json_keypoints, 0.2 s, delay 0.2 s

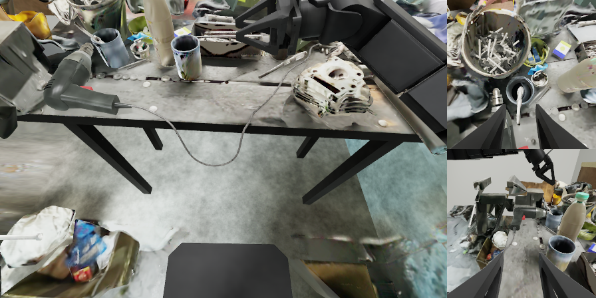R 584 -5 190, -1 99 -14, 100 1 1, 40. L 706 357 218, 64 -10 -76, -21 -98 -4, 35. Base. Camera 214 22 394, 50 1 -87, 2 -100 0
{"right": {"points": [585.4, -123.5, 207.1, 554.1, -5.1, 189.6, 614.2, -4.5, 190.1]}, "left": {"points": [628.3, 369.5, 309.2, 699.9, 330.5, 217.0, 711.2, 383.9, 219.4]}, "base": [0.0, 0.0, 0.000]}

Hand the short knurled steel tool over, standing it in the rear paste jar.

{"right": {"points": [585.4, -123.3, 207.0, 554.1, -4.9, 189.5, 614.3, -4.2, 189.9]}, "left": {"points": [624.4, 378.0, 308.5, 696.4, 339.7, 216.2, 707.0, 394.1, 218.6]}}
